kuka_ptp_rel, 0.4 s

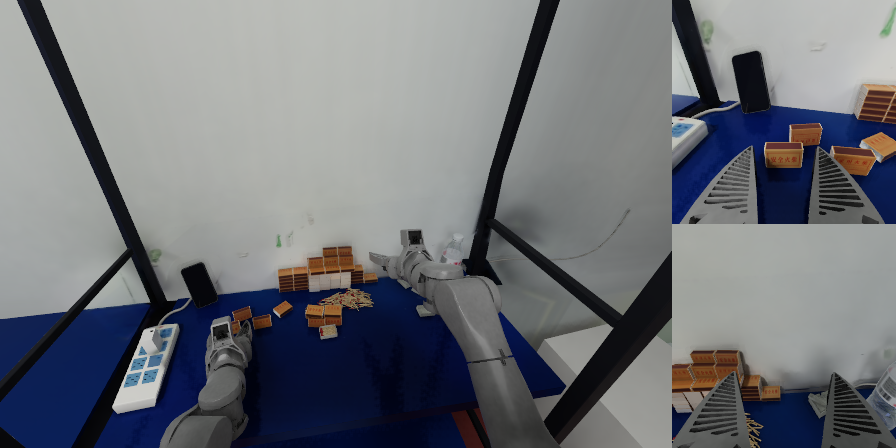R joints -41 -1 -9 -112 6 -57 -7, 733 -144 193, 89 8 -44, 9 -100 0, 119. L joints 68 7 5 -107 -18 22 31, 583 328 33, 83 33 -44, 37 -93 0, 78. Base. Camera 54 25 685, 87 0 -49, 1 -100 1

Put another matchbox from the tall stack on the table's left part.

L: PTP_REL {A1 0.63, A2 -0.03, A3 -0.13, A4 -3.94, A5 -0.55, A6 2.90, A7 0.82}
L: GRIP(80.2)
